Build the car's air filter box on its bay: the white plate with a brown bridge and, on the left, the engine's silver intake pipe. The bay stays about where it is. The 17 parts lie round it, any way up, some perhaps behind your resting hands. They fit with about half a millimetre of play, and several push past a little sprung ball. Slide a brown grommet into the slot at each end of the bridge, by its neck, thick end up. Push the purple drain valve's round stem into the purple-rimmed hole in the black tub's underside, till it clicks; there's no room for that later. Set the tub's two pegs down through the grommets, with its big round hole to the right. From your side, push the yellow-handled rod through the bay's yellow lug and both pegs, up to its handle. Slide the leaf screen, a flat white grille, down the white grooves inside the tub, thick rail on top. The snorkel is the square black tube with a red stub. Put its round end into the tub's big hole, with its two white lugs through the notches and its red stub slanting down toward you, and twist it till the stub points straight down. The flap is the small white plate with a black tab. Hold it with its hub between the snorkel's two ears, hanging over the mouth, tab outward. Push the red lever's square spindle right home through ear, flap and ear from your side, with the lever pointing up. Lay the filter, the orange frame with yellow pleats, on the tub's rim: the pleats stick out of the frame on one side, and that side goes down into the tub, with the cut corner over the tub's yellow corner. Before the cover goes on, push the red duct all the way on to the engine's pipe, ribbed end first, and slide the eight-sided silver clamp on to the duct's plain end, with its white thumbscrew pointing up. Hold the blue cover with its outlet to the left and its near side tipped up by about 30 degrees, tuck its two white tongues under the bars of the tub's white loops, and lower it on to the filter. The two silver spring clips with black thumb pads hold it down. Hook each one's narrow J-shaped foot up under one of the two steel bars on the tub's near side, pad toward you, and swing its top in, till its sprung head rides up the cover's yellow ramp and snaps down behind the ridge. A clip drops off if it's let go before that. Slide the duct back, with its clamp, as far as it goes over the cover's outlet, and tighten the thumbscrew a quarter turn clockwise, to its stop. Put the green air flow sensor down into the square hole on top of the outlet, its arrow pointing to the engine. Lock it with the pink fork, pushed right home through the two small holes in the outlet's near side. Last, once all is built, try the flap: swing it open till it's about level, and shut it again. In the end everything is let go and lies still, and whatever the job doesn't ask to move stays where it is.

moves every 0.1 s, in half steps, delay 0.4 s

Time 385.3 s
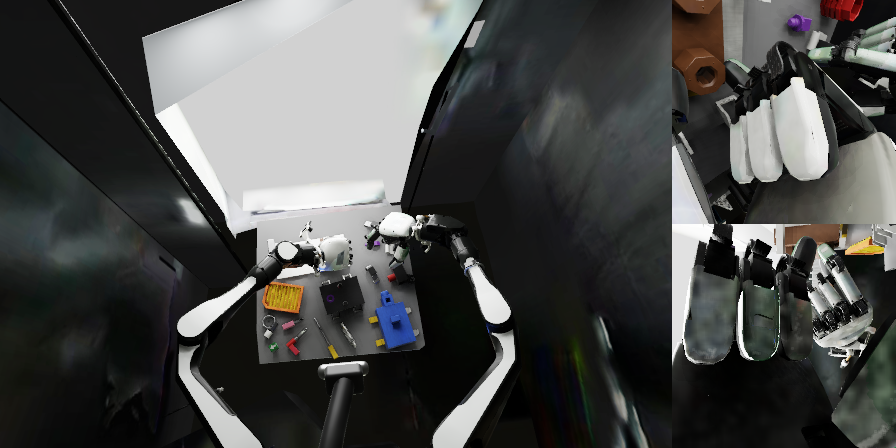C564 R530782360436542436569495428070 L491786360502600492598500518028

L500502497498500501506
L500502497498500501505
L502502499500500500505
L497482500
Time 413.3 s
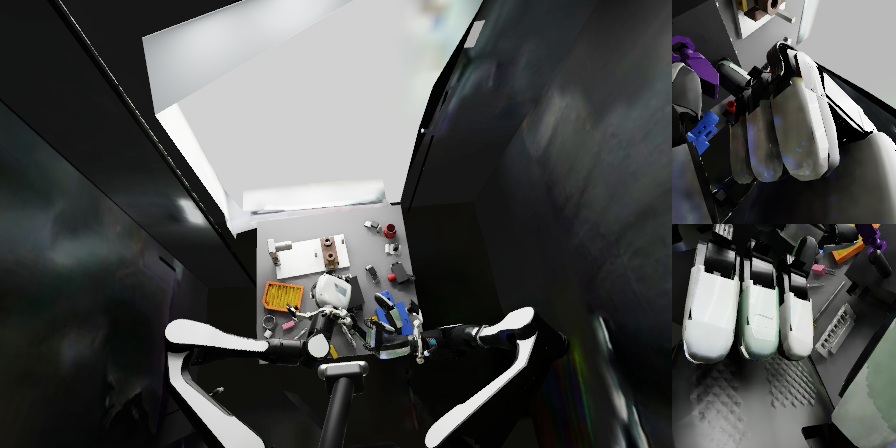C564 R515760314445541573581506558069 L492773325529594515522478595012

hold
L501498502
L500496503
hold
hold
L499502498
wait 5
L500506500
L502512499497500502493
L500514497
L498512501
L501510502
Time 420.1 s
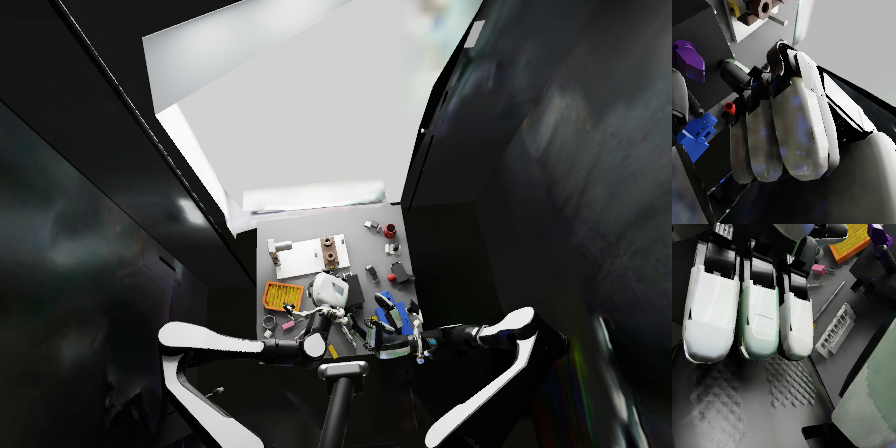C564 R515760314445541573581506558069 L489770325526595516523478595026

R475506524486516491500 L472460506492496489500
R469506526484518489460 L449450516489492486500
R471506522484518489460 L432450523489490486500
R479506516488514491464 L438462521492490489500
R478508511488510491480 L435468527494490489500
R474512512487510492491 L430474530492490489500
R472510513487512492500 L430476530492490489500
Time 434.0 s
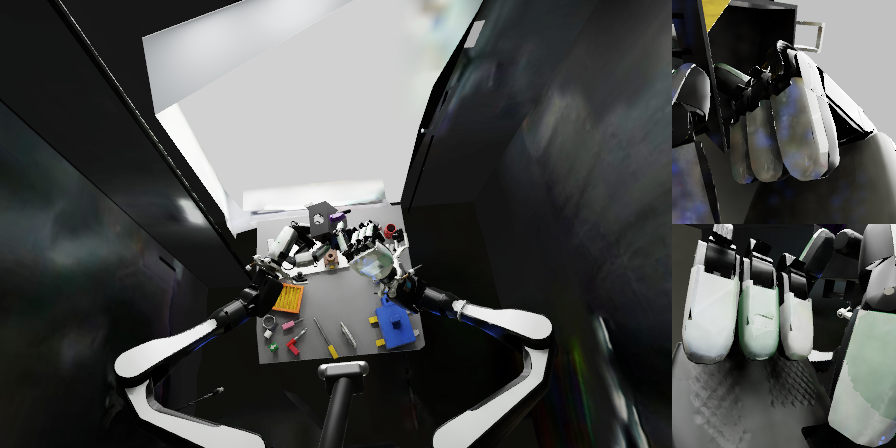C564 R502720354418537544544590506024 L491730348592463508490497599002

R498510501498500497505
R511506494498500497505
R522502489499500496505
R526500488
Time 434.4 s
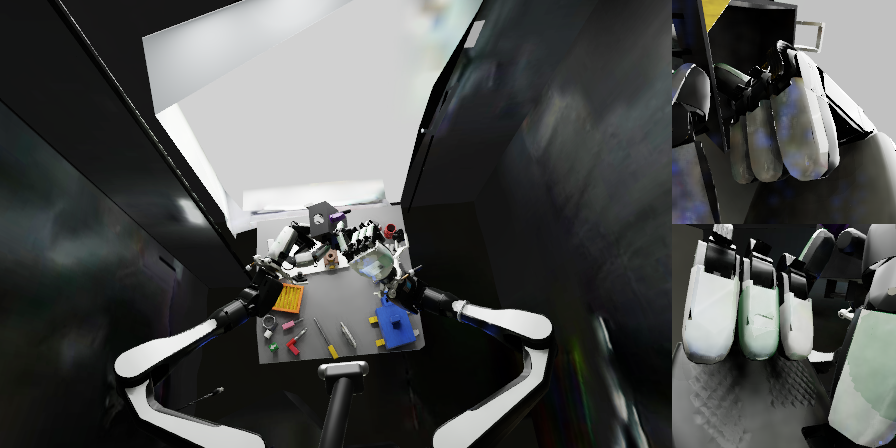C564 R502720354418537545544590505025 L491730348592463508490497599002

R524502492
R518502494
R515502494
R515504494
R514504495
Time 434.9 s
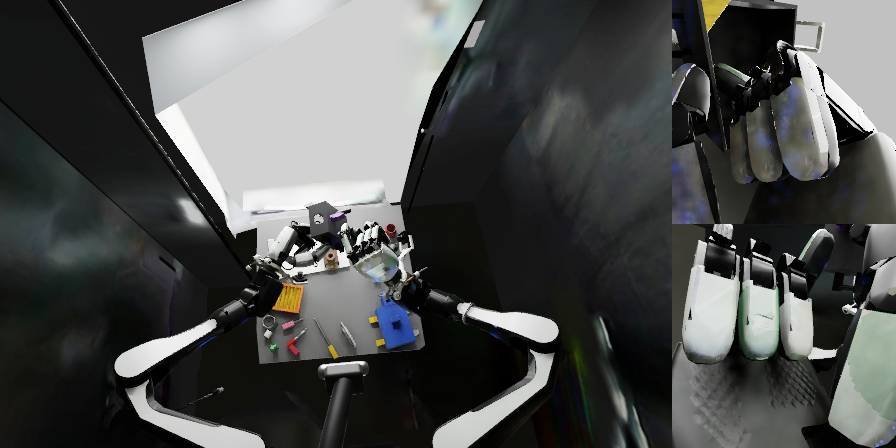C564 R506718351418537545543590506026 L491730348592463508490497599002

R509506496
R506506498
R501506502
R500508503
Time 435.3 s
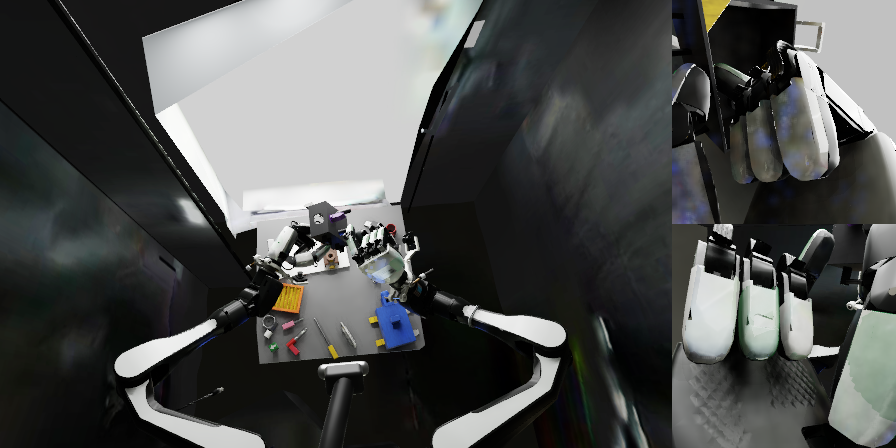C564 R508717350418537545544590506026 L491730348592463508490497599002

R500510503
R498510501
R498510501
R498510501
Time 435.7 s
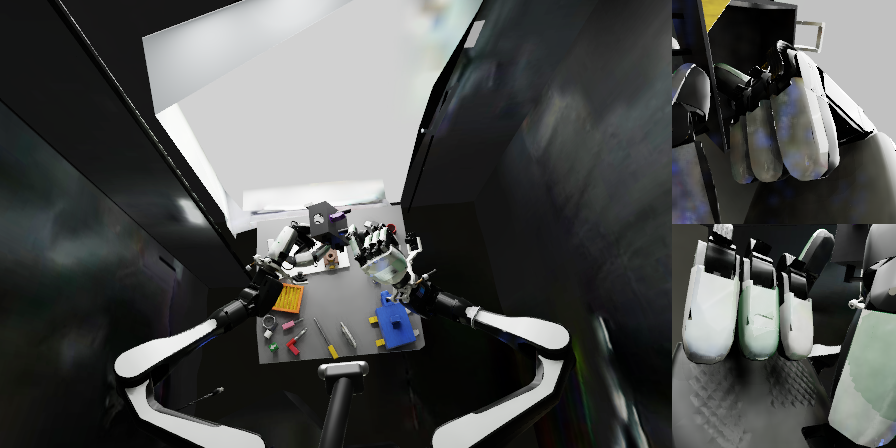C564 R509716350418537545544590506026 L491730348592463508490497599002

R498510501
R498510501
R500506500
hold
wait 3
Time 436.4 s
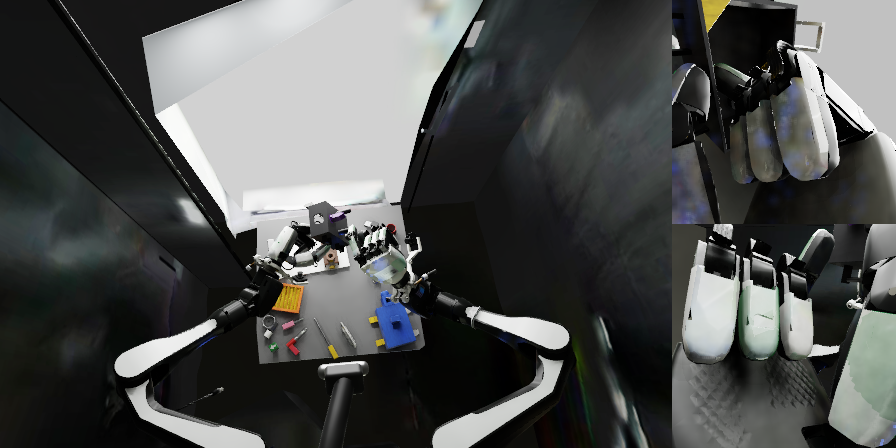C564 R509717350419538545544589505026 L491730348592463508490497599002

R518498517488502504500 L492504506501506512500
R537494532477502510500 L483508510505510524500
R535498556477504510540 L481512514505510529500
R524508575482502509540 L479514516502508526500
R509516568485500506537 L485512514501506522500
R503526563485498504524 L494514509500508520500
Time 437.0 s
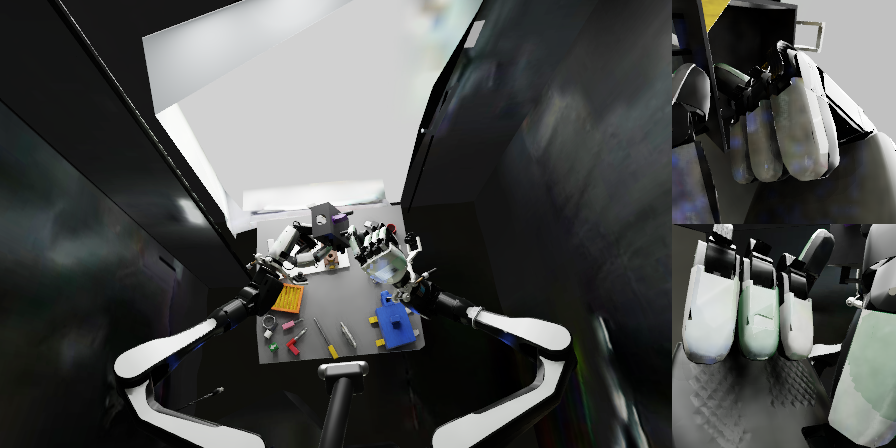C564 R511718351417540539542591498026 L493731347595469502497496600002

R503534563484494505516 L499514506501510522500
R507536562484494502510 L500514507500508520500
R510548550482492499507 L499512508500506520500
R512562536479490496506 L496512508500508523500
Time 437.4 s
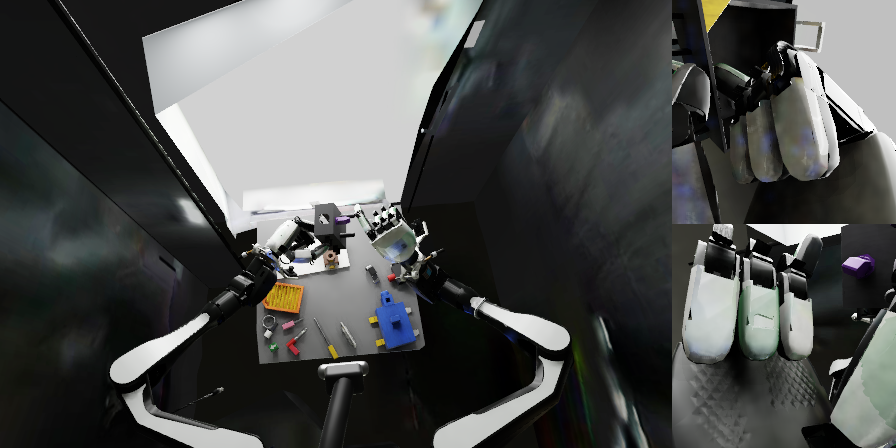C564 R515719363415540535538592487060 L490733349598483497502495600002

R512560529481492494505 L498512507498506521500
R512564519478488491505 L496514511499506526500
R513570510474484492500 L497516510499508528500
R512548509485492494500 L498510507502504519500
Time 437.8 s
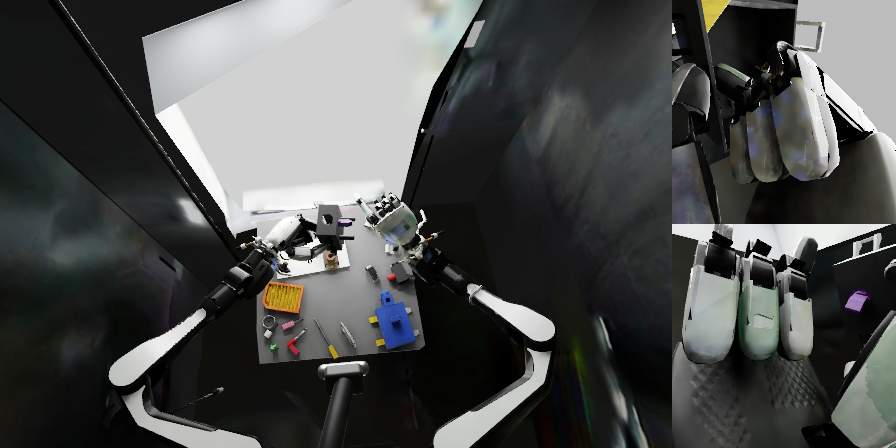C564 R516727372412541524537590478068 L489736350600498491509496600002

R514550505485494494500 L498508507499504518500
R509562496478486494500 L498514507498504527500
R509552498482490493500 L500508507500504520500
R508552501486494491500 L502506506499504516500
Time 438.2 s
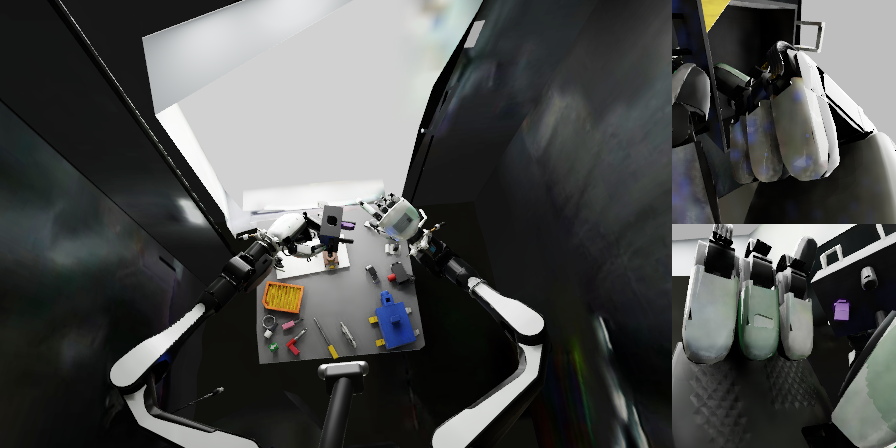C564 R519740376413549508544583466069 L488739352598517486514498599002

R506562495481494492500 L502510506497504520500
R506568495483494490500 L502510506497502520500
R505572496487496490500 L504508505498502521500
R503574498490498490500 L504510505500502523500
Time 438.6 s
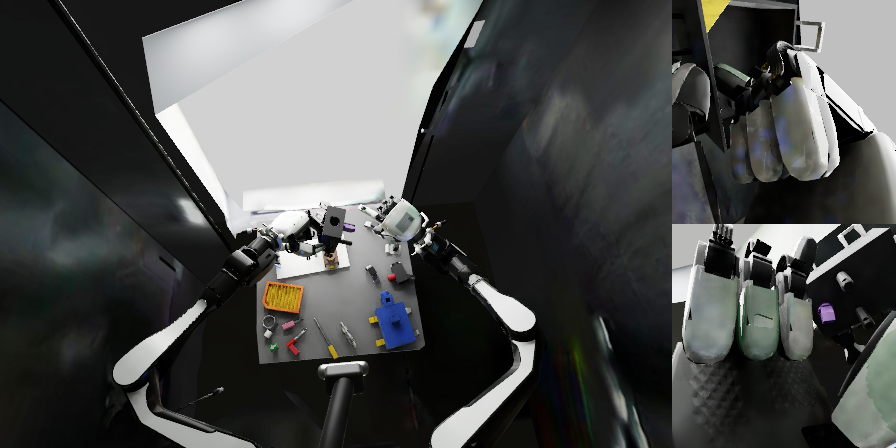C564 R520749374414551495549577459069 L488742353594531484517500599002

R502574496490500490500 L504510505500502523500
R499576498493500490500 L504510505500502523500
R500578503494502489500 L504510505500502523500
R500576503494502489500 L505508504500502523500
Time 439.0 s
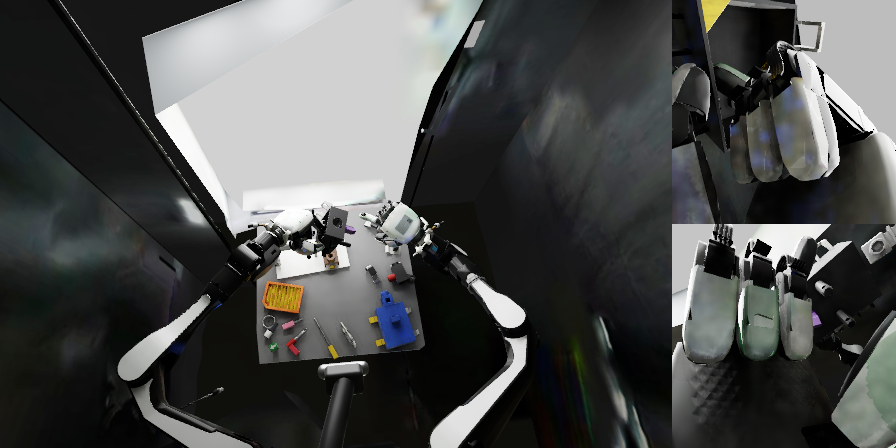C564 R522761374418555488554570454069 L487744354589543483517504598002

R496544501496500495500 L505512504501500527500
R493512500 L505514504501500532500
R493498500 L507516502501500534500
R498496501 L511514502500500533500
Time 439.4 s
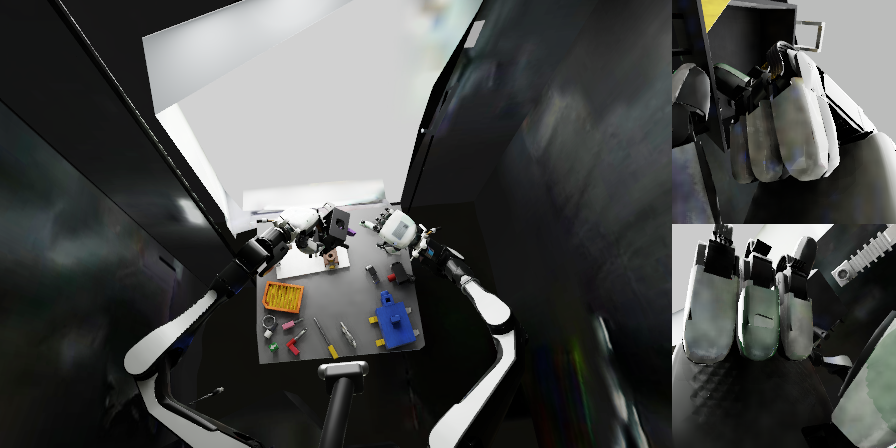C564 R523776374422561486559563450069 L487746355580558482517507598002

L512514503501500534500
L512516503501498534500
L510522500502498536500
L509528498502498536500
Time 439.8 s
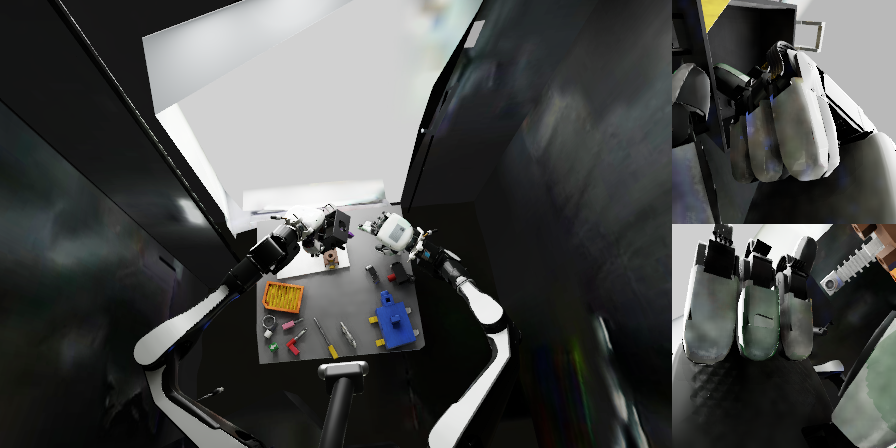C564 R522779374423562485560562450069 L486749356565574483514510599002

L510528497502496536500
L510524497502494536500
L512520499504494535500
L512520499504494535500
